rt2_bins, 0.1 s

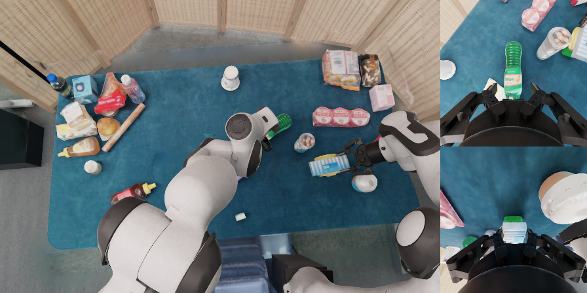R 444 -379 69, -14 58 -80, -98 -22 1, 50. L 537 -70 97, 22 -30 -93, -81 -58 0, 80. Camera 239 75 1100, 24 0 -97, 2 -100 0

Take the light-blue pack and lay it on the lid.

0 128 128 129 128 128 128 1 129 127 124 128 128 128 16
